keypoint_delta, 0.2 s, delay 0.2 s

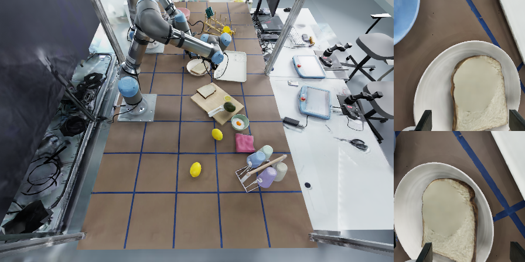R 82 937 1119, -36 90 24, 75 43 -51, 88. L -10 925 1201, 34 92 -22, 72 -40 -57, 88. Camera 1010, 0 87 49, 100 -1 0

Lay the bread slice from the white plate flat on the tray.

R500500500 L480513497505495500499500488
